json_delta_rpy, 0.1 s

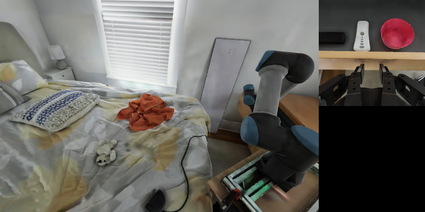R 420 -571 -3, -31 -40 -86, -80 60 0, 30. Camera -46 660 695, 74 -37 -56, -43 -90 3

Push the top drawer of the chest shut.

{"arm": {"position": {"x": -2.9, "y": -4.0, "z": -0.3}}}
